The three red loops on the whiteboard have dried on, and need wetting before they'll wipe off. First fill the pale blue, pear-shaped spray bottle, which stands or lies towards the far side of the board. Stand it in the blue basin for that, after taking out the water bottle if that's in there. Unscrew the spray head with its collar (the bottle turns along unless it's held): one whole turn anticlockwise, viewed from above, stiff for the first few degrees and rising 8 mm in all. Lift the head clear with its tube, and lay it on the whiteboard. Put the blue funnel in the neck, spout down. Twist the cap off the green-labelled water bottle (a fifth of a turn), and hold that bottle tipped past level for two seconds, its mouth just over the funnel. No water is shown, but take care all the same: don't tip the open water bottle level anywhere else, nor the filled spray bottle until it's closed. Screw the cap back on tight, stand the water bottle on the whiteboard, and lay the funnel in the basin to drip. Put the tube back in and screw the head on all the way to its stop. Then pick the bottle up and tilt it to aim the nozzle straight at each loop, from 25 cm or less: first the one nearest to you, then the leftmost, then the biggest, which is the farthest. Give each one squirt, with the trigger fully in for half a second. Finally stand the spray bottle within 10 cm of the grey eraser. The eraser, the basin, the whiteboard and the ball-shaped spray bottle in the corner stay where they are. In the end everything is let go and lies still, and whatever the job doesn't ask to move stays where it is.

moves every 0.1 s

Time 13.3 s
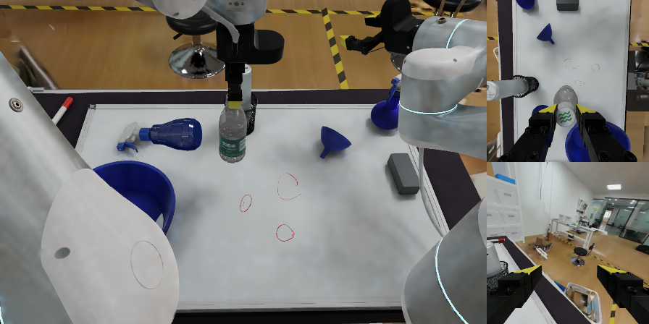C550 R569635472444535575575483564087e650594327 L503637405499600501504501400030e422511330

L550531533
L540534528
L523536516e508532541
L513535509e496533533
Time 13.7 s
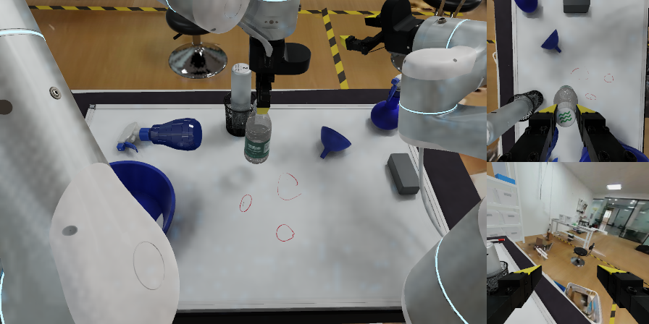C550 R569635472444535575575483564087e650594327 L515650414500600501502501400030e428522349

L508527503
L503522502
L500515501e488520512
L499510501e483522511
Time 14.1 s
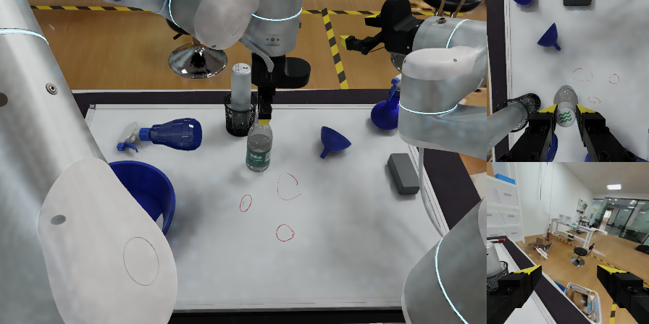C550 R569635472444535575575483564087e650594327 L516658414500600501502501400030e426529355

L503504501
L502502501
L500501501
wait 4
L500500500499500500523
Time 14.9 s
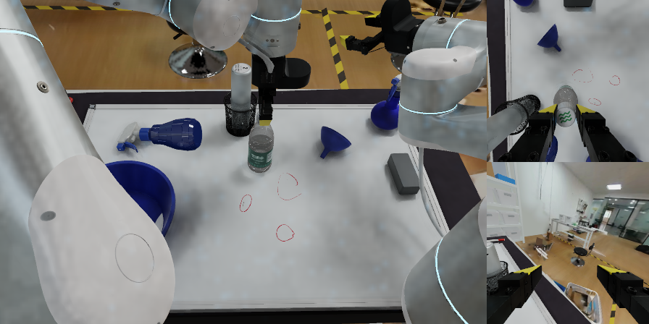C550 R569635472444535575575483564087e650594327 L517659414500600501503501400031e423532356

L500500500499500500523
L501500500500500500519
hold
hold
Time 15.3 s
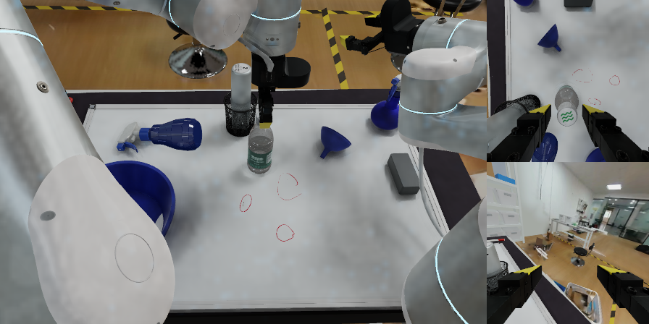C550 R569635472444535575575483564087e650594327 L517658415500600500503500400051e423532356

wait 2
L500497499
L500493499
L500482500e488502495
L500472501e484500492
L497467505501493497500
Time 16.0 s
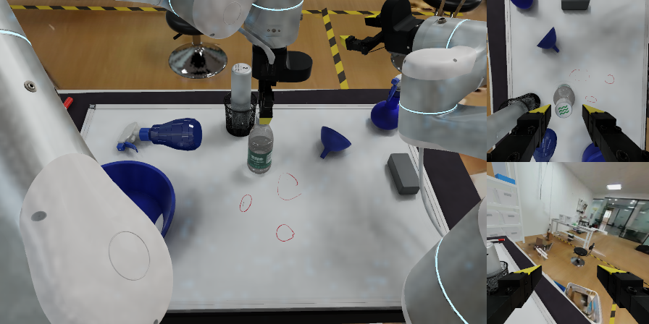C550 R569635472444535575575483564087e650594327 L516652414500600500504500400051e420532354

L490469508501487497500
L475484511499474497523
L465497513498463497523
L452513514497456497513
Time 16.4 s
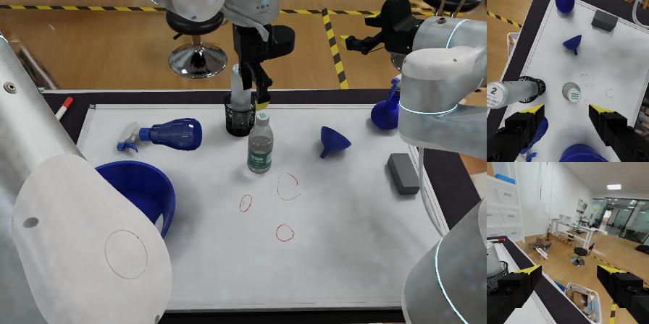C550 R569635472444535575575483564087e650594327 L509646419506600500545497411072e415529348

L448521514496453497500
L444527512494452497500
L444528512493451497500
L444529511492451497500
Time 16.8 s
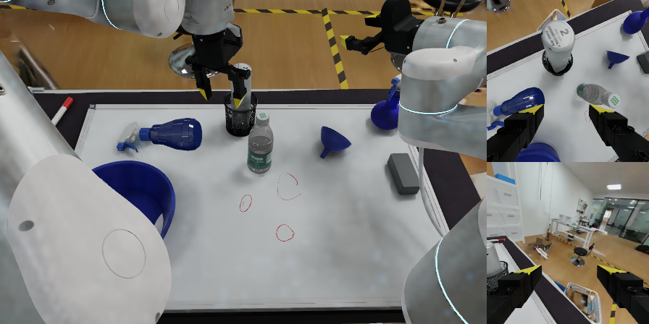C550 R569635472444535575575483564087e650594327 L491654425513599499592488463073e411528344

L444529511491451497500
L444528512490451497500
L444529512490452498500
L445530510489452498500
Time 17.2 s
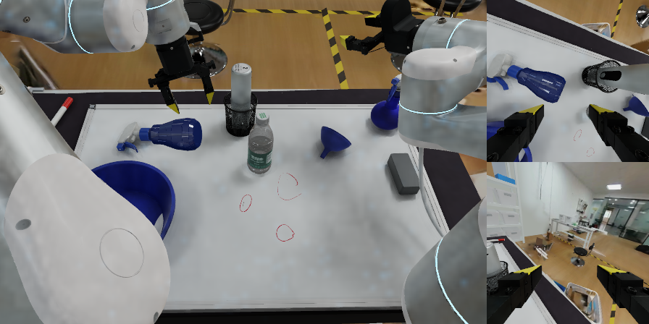C550 R569635472444535575575483564087e650594327 L472664430520598498592482534073e409529344

L446530509488452498500
L446529509487453498500
L447528509487453498500
L452525508487458499500e507506511
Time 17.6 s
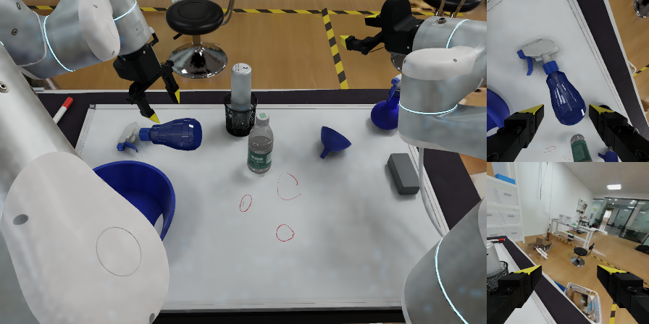C550 R569635472444535575575483564087e650594327 L453673434528596496547490588073e409532346

L456523505488464499500e510505512
L469517504492475500500
L478512501495485501500
L489505501497493500500
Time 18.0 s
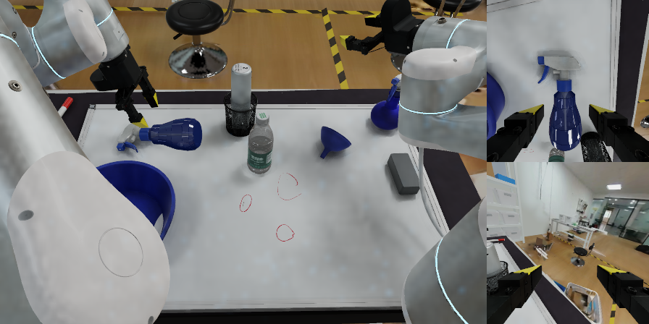C550 R569635472444535575575483564087e650594327 L443679436530595495517500599073e411533349

L494502501
L497500501
hold
hold
L501505499
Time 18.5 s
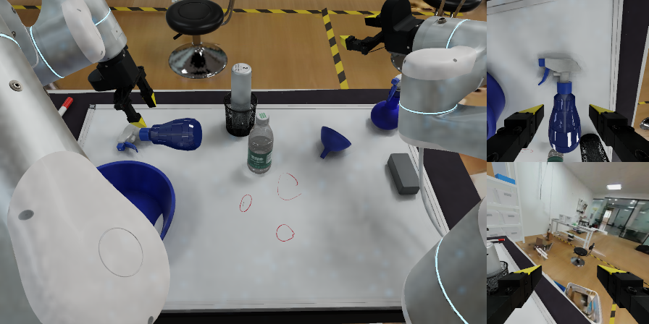C550 R569635472444535575575483564087e650594327 L442679436530595495516500599073e412534350

L503510498
L507519496
L509525495500499500500e510510514
L511529493e513511517
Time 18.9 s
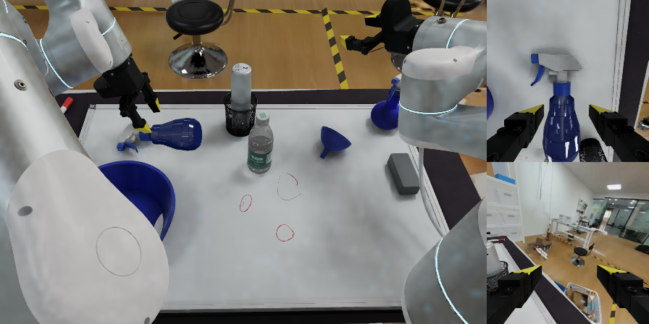C550 R569635472444535575575483564087e650594327 L445686436531595497514499599073e413537353

L510531491
L509527493
L506523495
L503515498
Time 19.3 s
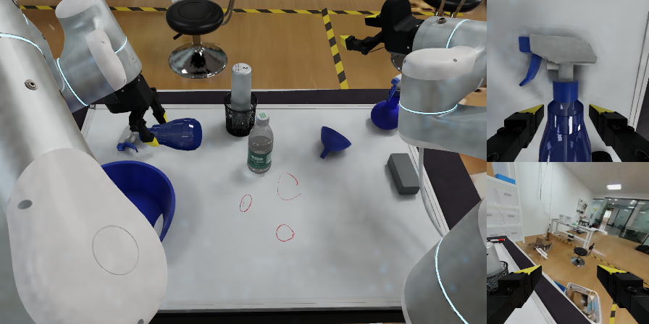C550 R569635472444535575575483564087e650594327 L449695434531595495515500599073e415542358

L501510499
L499504501
L498502501e505499502
L498500501e504498501
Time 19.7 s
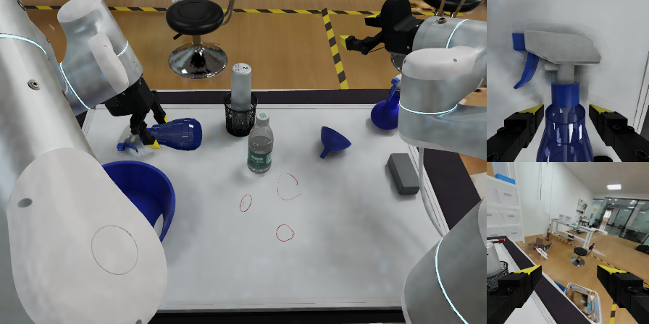C550 R569635472444535575575483564087e650594327 L448697434530595496515500599073e416543359

hold
L502500499
hold
hold
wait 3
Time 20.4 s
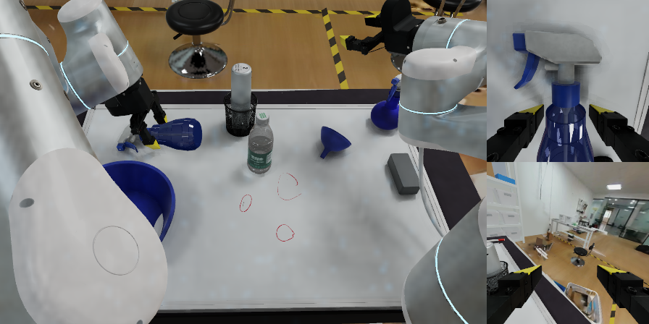C550 R569635472444535575575483564087e650594327 L449697434530595495515500599073e417543360

L500500500500500501460
L500500500500500501460
L500500500500500500460
L500501500500500499460
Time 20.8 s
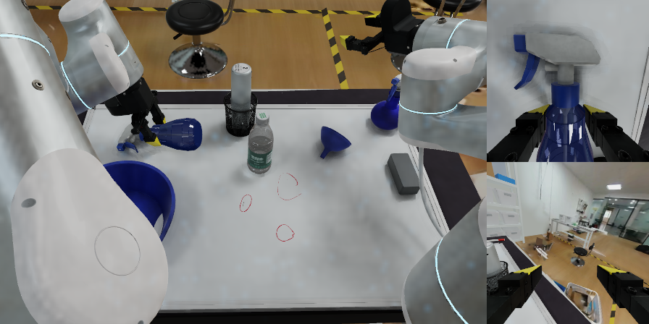C550 R569635472444535575575483564087e650594327 L449697434530595496515500599053e417542360

L500501500500500500460
L499500500500500500460
L500496500
L500492500
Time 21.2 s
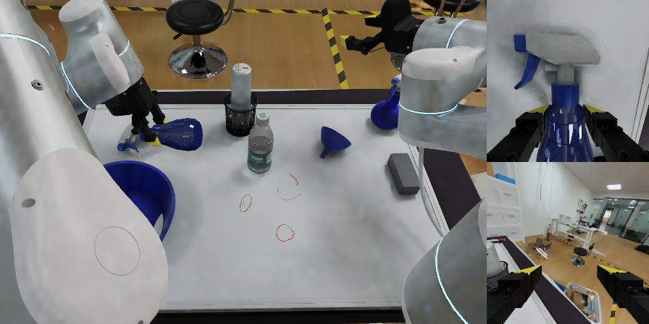C550 R569635472444535575575483564087e650594327 L449696434530595495515500599053e417542359

L500481500
L499472501
R496496497499500500468 L498461502502501499490
R492491494497500499468 L499455502503503498490
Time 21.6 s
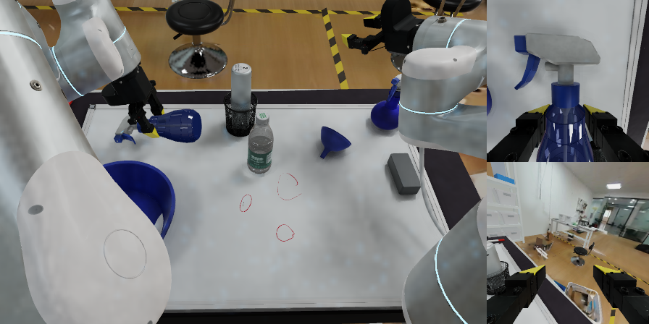C550 R569635472444536575575484564067e650590327 L449686433530595495517500599053e415536353

R480479487494501498481 L499453498508512494490
R469469481492501497500 L499454495512519490490
R454461474491499496500 L498460487518525486490
R449458469489499496500 L496465484523531484490
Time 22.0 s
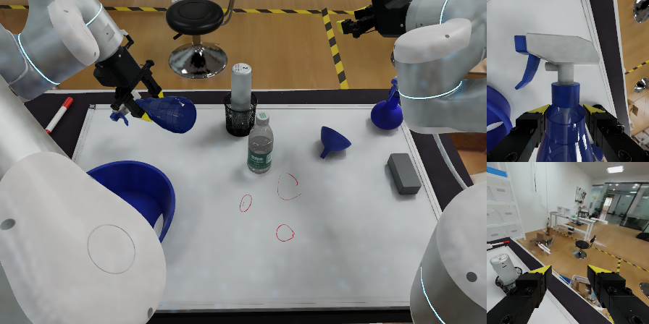C550 R560623465448547571577490563056e643563330 L449669430543590502548475584053e400533337

R445458466489499495500 L495473477525531484490e431525439
R444459465489499495500 L493476476527530484490e435535437
R444463464489500495500 L494479472529529485490
R446464464490501495500 L493480472531527485490
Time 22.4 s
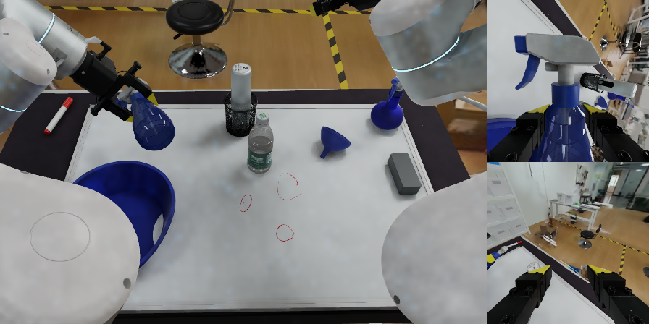C550 R541609452453562563579498561056e621525327 L449660421563577512570437534053e375548313

R443468462490500494500 L493482471533525486490
R444471462490501494500 L492483471535524487490
R443475462490501494500 L492483469536521489490
R443479461490501494500 L491482471538519489490e485563428
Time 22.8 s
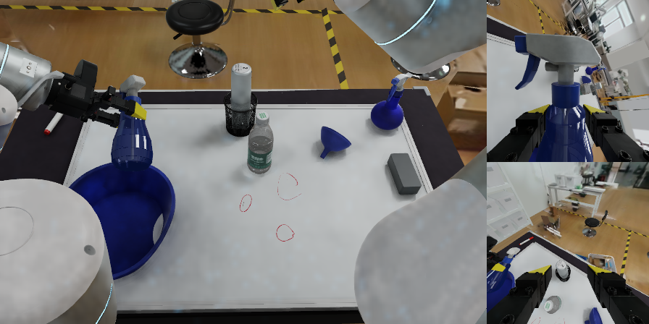C550 R519600436459575552581504558056e593501314 L447654408579558520561427469053e362573285

R443484461490502494500 L492483469539517490490
R450487466491503494500 L491486469540515491490
R454489473493503494500 L491487467542513491490
R448491473493502495500 L489488468543510492490
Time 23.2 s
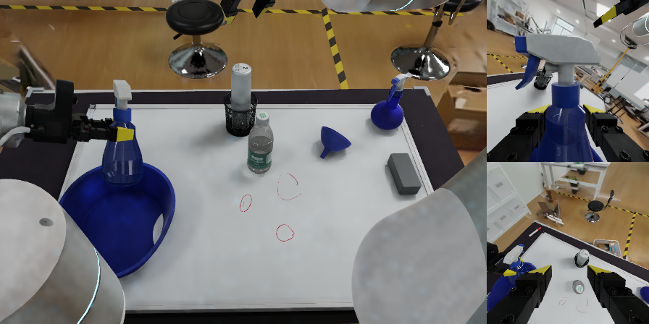C550 R498599420469586541585506552056e585497308 L446649395590534526540459418053e363597259

R443499470492502495500e500503518 L487492466539507493490
R441505468491502495500e498506528 L487495464535505494490
R440511468491501496500 L488503469524502495490e522521459
R440515467491501496500 L489511474514500496490e516508470
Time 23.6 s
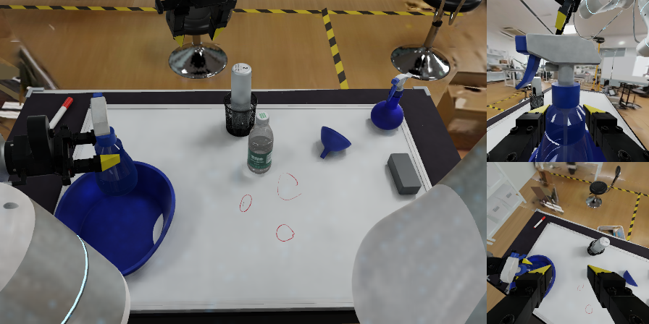C550 R481603408477592531589507545056e584498316 L442648383594516530531495405053e371612241

R443524466490502495500e489518555 L495520482506500498490
R443527467490502495500e488527565 L497527490
R442529468490501496500 L499529496
R443531468490501496500 L499529498e497501507
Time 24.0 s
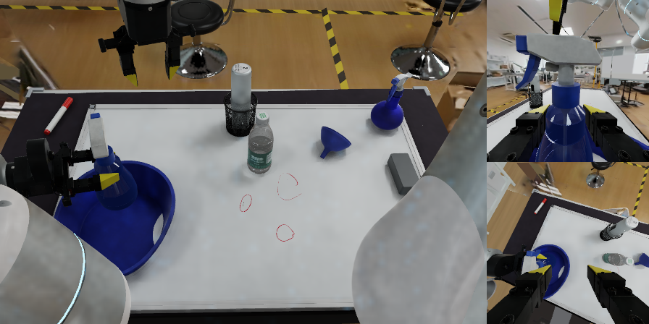C550 R460617393489598517592504538056e576509341 L441657379594513531531501405053e374615238

R447536468490502495500e475553575 L500529499e495500509
R447538469489503496500e472566578 L501530499
R448534471489502498500 L500527499
R454531475491502498500 L500525499
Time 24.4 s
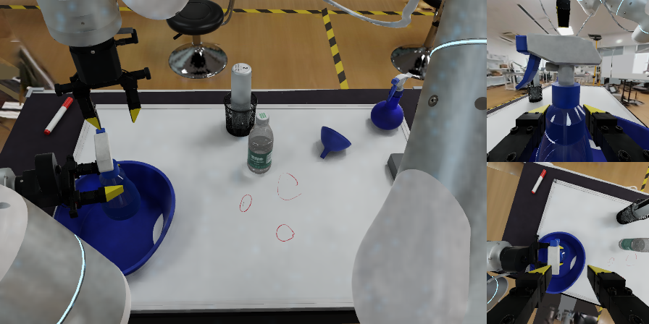C550 R444633382498600504595500532056e566530366 L441667379594513531531501405053e373616241

R469522483494502498500e477552537 L500518499
R476513487495501500500e486541526 L500512500e496496507
R486503494497500501500 L500506500e495494506
R493498498 L501505499
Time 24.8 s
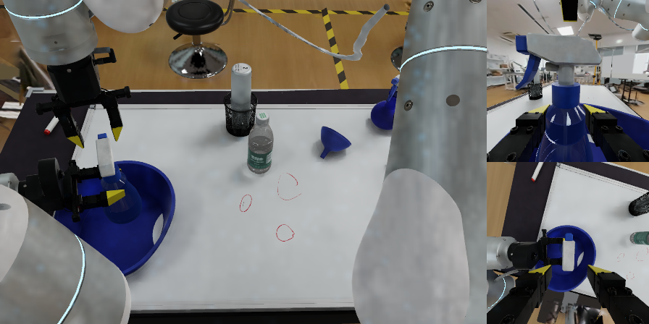C550 R437638378500600499595500531056e560543375 L441670379594513531531500405053e372616243

R498498501 L500504498
R499498501 L500504498
L500504498
L500504498
L500504498
L500504498
L500504498
L500504498
L500504499
L500504499
L500504498
R500506501 L500503498
R500513501500501500500 L500502498
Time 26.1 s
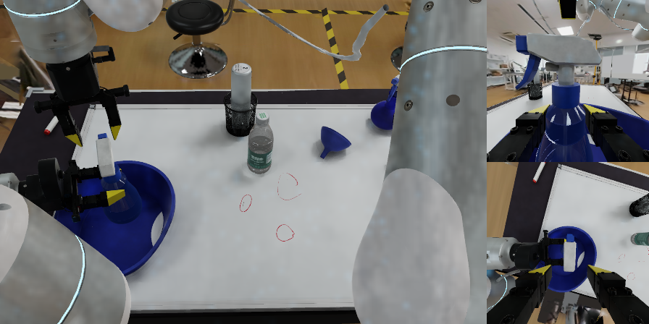C550 R436638378499600499595501531056e560545376 L441670379594513531531501405053e372616243

R501525502e502524511 L500502499
R503534502500502500500e502531514 L500501499
R501535497 Le496491503
R502533498 Le496490503
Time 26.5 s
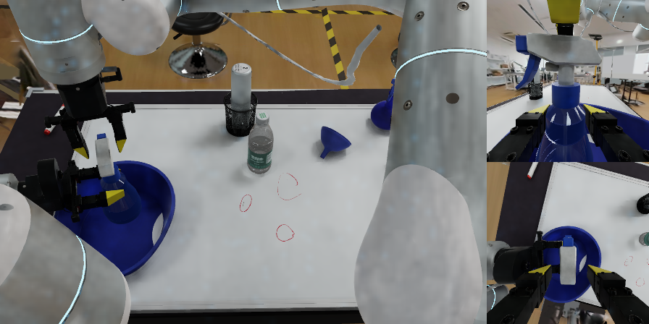C550 R436649379498600500596502529056e560553379 L440670379594513531531500405053e371614243

R502522498e500522508 L502502498
R502515499e502524508 L502501498
R499507497499500500460 L502501499
R500504499499501500460 L501501499
